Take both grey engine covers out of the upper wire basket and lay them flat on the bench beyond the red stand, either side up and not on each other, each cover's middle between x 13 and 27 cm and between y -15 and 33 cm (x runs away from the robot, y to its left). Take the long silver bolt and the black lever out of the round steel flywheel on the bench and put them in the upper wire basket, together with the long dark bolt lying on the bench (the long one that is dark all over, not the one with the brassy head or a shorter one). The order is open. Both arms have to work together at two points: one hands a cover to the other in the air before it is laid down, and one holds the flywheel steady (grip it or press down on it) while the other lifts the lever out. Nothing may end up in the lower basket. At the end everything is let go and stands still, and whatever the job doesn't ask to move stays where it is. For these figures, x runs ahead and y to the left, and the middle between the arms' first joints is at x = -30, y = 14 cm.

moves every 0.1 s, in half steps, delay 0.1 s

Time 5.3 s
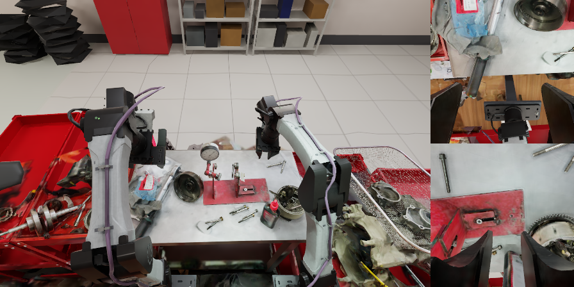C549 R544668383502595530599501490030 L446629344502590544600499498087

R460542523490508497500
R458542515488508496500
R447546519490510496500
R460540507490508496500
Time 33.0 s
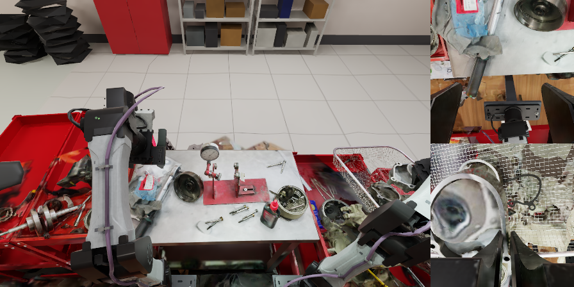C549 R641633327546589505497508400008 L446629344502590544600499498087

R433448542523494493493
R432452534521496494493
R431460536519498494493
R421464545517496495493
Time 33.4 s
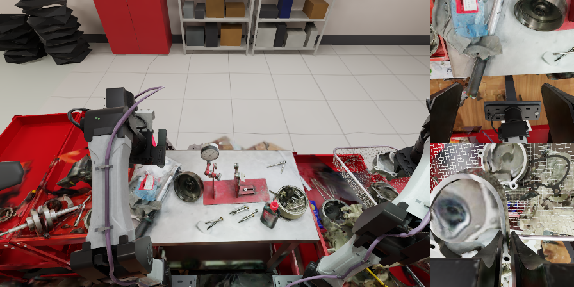C549 R630630337546588514504514401008 L446629344502590544600499498087

R434468533514498497493
R438476527512500497493
R438482527509502496493
R432486534507500497493
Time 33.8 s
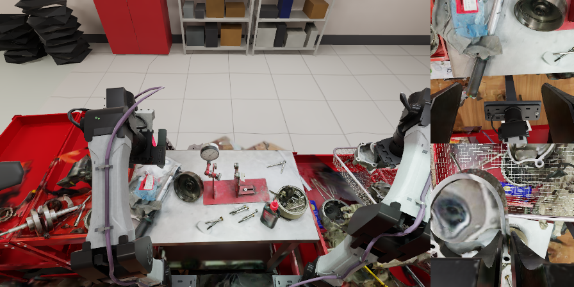C549 R621630344545588518509516402008 L446629344502590544600499498087

R442484528507500497493
R448494525506502500493
R448504532503504501493
R438514540501502502493
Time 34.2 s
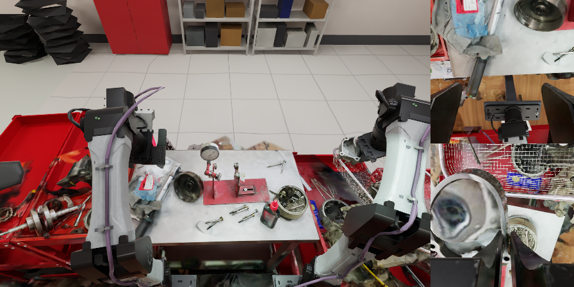C549 R611630350544587521512517402008 L446629344502590544600499498087

R449514533
R452516532499504503493
R452516530498504501493
R442524538496502501493
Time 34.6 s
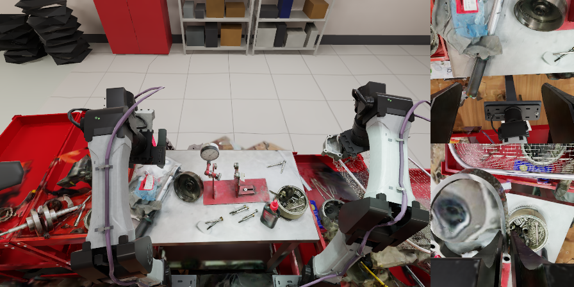C549 R602635357542589520515515402008 L446629344502590544600499498087

R448516532
R452514530501502502493
R452514530503504501493
R441522536501502502493
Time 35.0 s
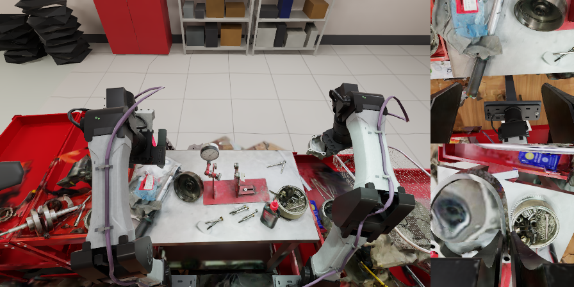C549 R593640363539590518517512402008 L446629344502590544600499498087

R450518531
R452520532501502502493
R453520534503502501493
R443528540503500501493
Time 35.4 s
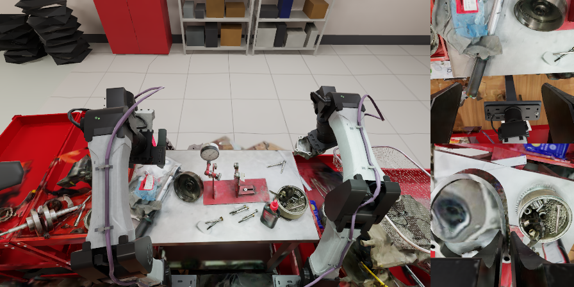C549 R584647368537592515519508402008 L446629344502590544600499498087

R451520535
R451522535504500500493
R450524537507502501493
R442534543505500502493
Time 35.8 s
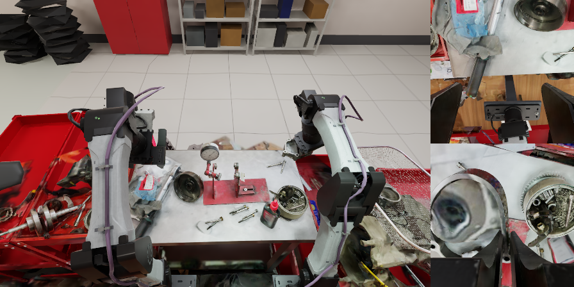C549 R575654372536592512521505402008 L446629344502590544600499498087

R450528537
R450534537505500502493
R448534536505502502493
R439542537505500502493
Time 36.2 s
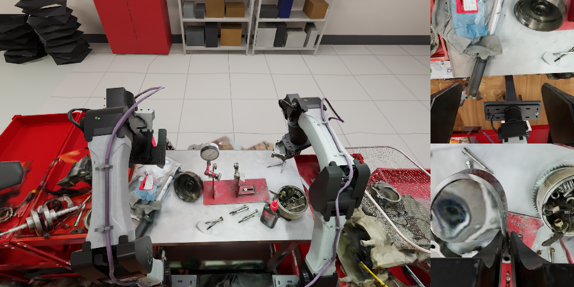C549 R569660376535593512523504403008 L446629344502590544600499498087

R448536532
R448536532505500502493
R448540532504500505493
R440550533
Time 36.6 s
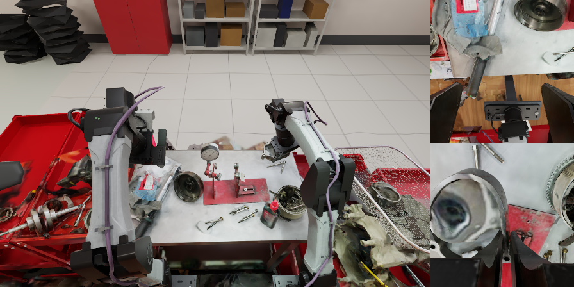C549 R560669380535593512526503403008 L446629344502590544600499498087

R447540530501500504493
R443538529502500506493
R440536533505500507493
R430536541507500508493
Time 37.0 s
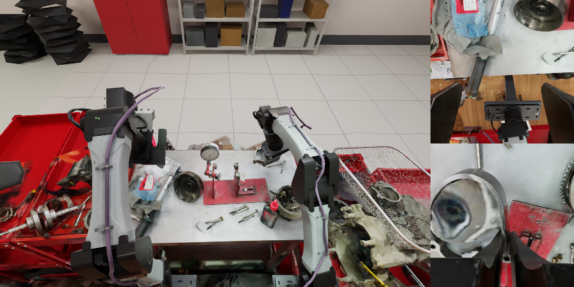C549 R553679382535593508527498404008 L446629344502590544600499498087

R439522537507500508493
R439528537507500508493
R441532535506500509493
R436538534506500509493
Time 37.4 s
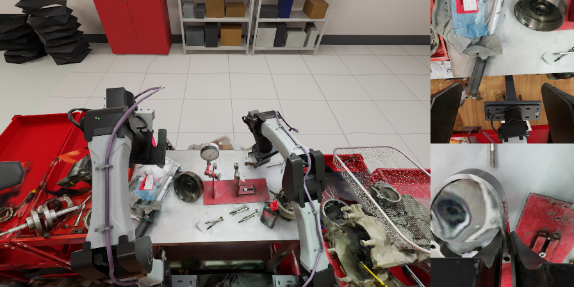C549 R546686386534594508529497404008 L446629344502590544600499498087

R447526528506500509493
R457524522506500509493
R469518519507502508493
R473520519509502507493
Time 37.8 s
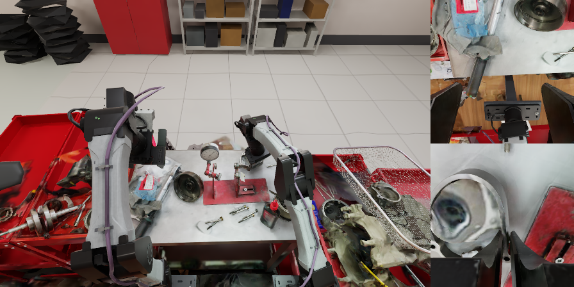C549 R540694388533594508530497405008 L446629344502590544600499498087

R476526514507502506493
R477528507
R479526506
R482522503
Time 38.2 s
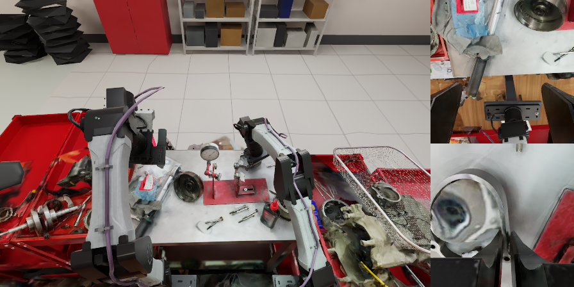C549 R540697390532594510530500405008 L446629344502590544600499498087

R483522500
R483520500
R484518502
R485520500
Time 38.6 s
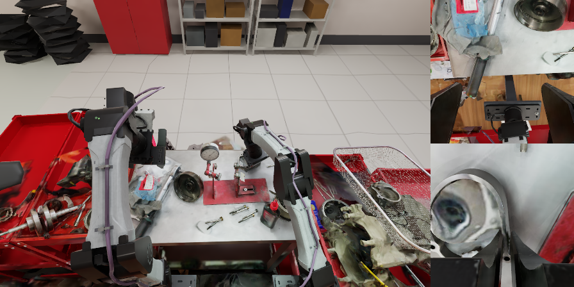C549 R539700391532594511530501405008 L446629344502590544600499498087

R486516497
R485512495
R486512493
R486512493
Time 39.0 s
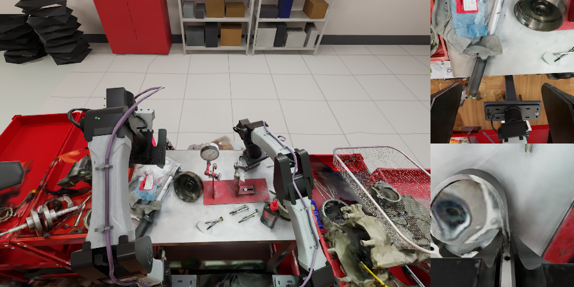C549 R539701391532594512530502405007 L446629344502590544600499498087

R486512493
R486510493
R486510493
R486510493
R486510493
R486510493
R486512493
R486510493
R488510492
R488510492
R488508492496500501514
R488504492496500501512
R488502492496500501510
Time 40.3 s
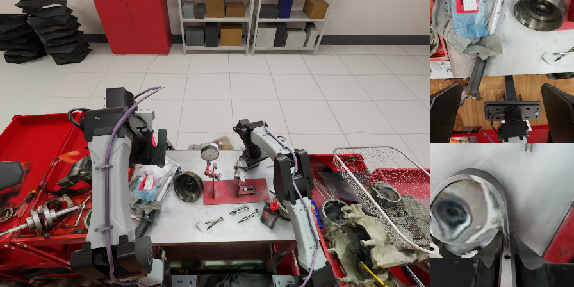C549 R539701391532594512530502405018 L446629344502590544600499498087

R491498493
R491482493
R491466495499500503500
R491428495504500505500
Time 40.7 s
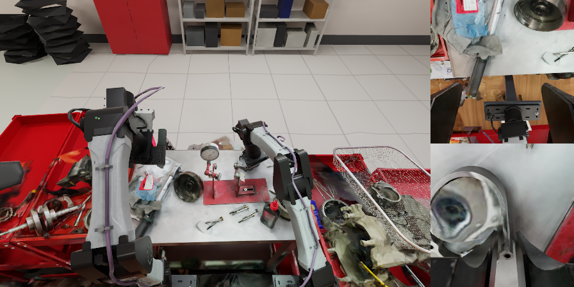C549 R538701391531594512530502405019 L446629344502590544600499498087

R493394492509500505500
R500356485511500506500
R507320480516500509500
R506340483516500509500
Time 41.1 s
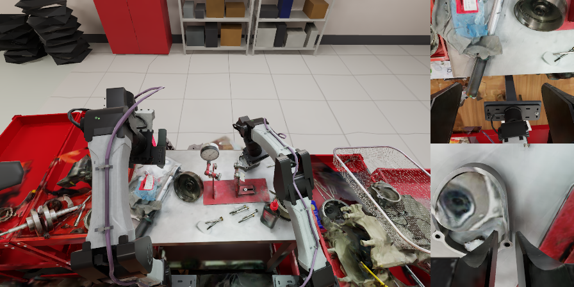C549 R538694391531594513530503405019 L446629344502590544600499498087

R526370464511500506500
R544408444501498504500
R559430427494498502500
R549442450
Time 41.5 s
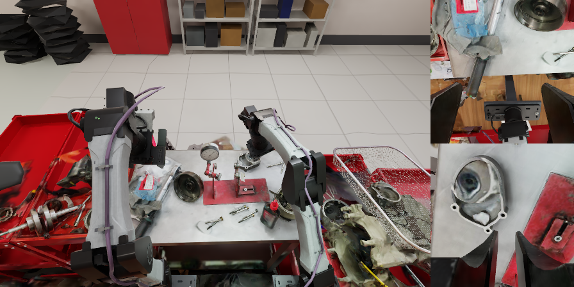C549 R542678385529594517530507405019 L446629344502590544600499498087

R547438455
R546440447501496504500
R553438433501494504500
R539438458506496504500
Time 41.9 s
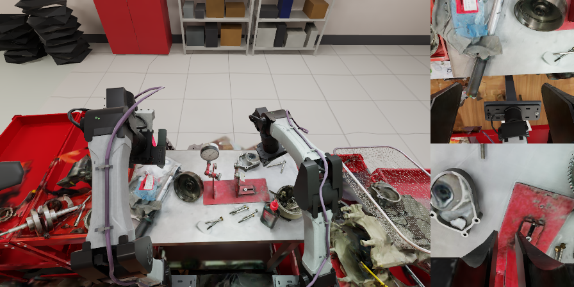C549 R549675378530595513530504405019 L446629344502590544600499498087

R537438459509496505500
R536444451506494504500
R546448432504494505500
R535448454508496503500
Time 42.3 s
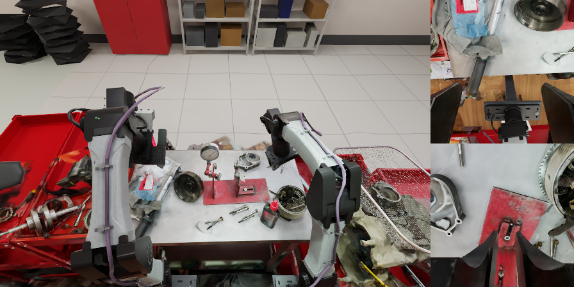C549 R556671370530595512530503405019 L446629344502590544600499498087

R530446451510496504500
R526450442508496503500
R532454425506496504500
R528456446508498503500
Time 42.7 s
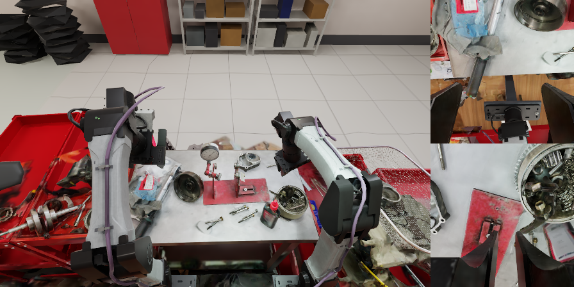C549 R562667361529595513531503405019 L446629344502590544600499498087

R527468444508498503500
R528484435503496503500
R534496419
R532510433503496501500
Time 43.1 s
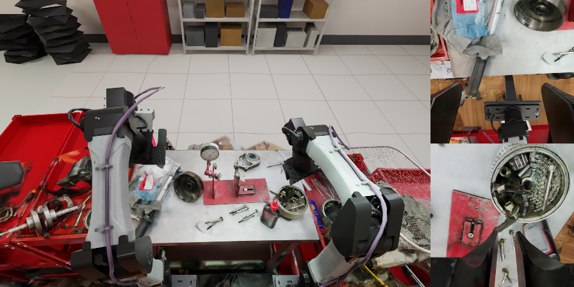C549 R568666348529595511530501405019 L446629344502590544600499498087

R527526448504494499500
R521542461504494499500
R515528479506496498500
R515520494510496498500
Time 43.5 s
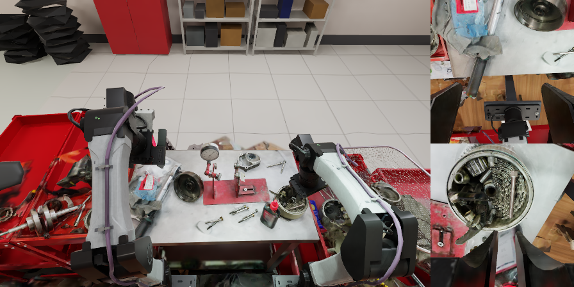C549 R571675337530595506531496405019 L446629344502590544600499498087

R513514506514496499500
R516518502513498499500
R515516505510498498500
R512508508512498497500
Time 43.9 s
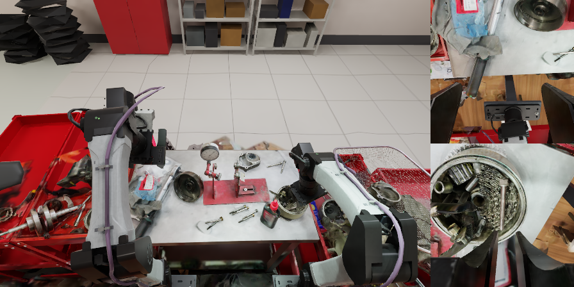C549 R573680336530595506532496405019 L446629344502590544600499498087

R508498510512498497500
R510496509510498498500
R511494511510498498500
R510498509510500498500
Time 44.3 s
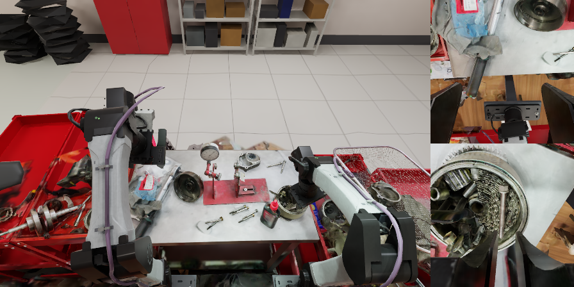C549 R573683337530595508532498405019 L446629344502590544600499498087

R509500507508500499500
R510502509508500499500
R510498509508500499500
R507494508508498499500
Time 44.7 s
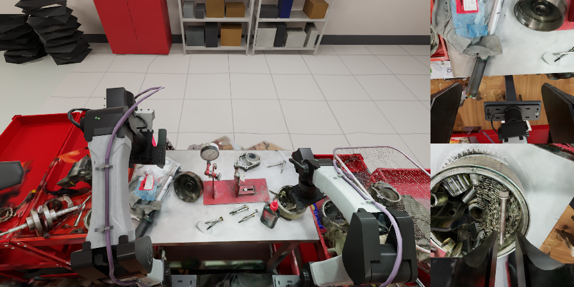C549 R574685337530595509532499405019 L446629344502590544600499498087

R507490506506498498500
R507488506506498498500
R506488504
R506488504
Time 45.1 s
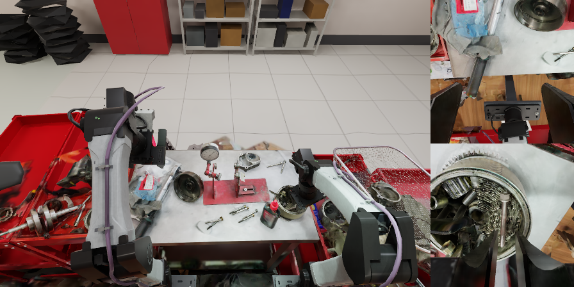C549 R574686337530595509532499405019 L446629344502590544600499498087

R506488504
R506488504
R506488504
R506488504
R506488504
R506488504
R506488504
R503488503
